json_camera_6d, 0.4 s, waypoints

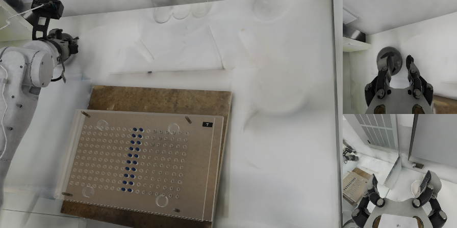R 357 -185 287, -16 -71 68, 93 -34 -14, 120. L -285 -204 949, 11 -43 90, 99 15 -5, 31. Camera 759, -29 -34 -89
{"right": {"position": [0.357, -0.185, 0.287], "rotation": [-0.333, -0.614, -0.716, 0.929, -0.345, -0.137], "gripper": 0.120}, "left": {"position": [-0.285, -0.204, 0.949], "rotation": [0.111, -0.891, -0.440, 0.988, 0.146, -0.047], "gripper": 0.031}}

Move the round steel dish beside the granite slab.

{"right": {"position": [0.357, -0.185, 0.287], "rotation": [-0.333, -0.614, -0.716, 0.929, -0.345, -0.137], "gripper": 0.120}, "left": {"position": [-0.281, -0.194, 0.989], "rotation": [0.112, -0.891, -0.441, 0.988, 0.146, -0.045], "gripper": 0.030}}
